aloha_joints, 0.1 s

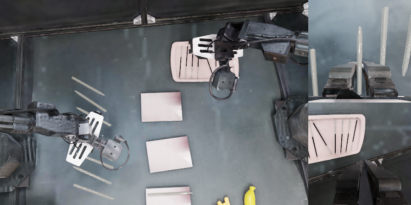R joints -31 -9 29 -5 41 -119, 223 -140 149, 29 36 -89, -4 93 36, 0. L joints 3 0 46 2 43 29, 14 201 13, 0 0 -100, -88 47 0, 7. Camera -184 14 937, 32 -2 -95, -10 -100 -1
[0.060, 0.002, 0.808, 0.034, 0.748, 0.505, 0.12, -0.545, -0.150, 0.511, -0.082, 0.720, -2.071, 0.00]

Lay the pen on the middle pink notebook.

[0.058, -0.006, 0.809, 0.032, 0.748, 0.504, 0.00, -0.537, -0.158, 0.490, -0.090, 0.720, -2.056, 0.00]
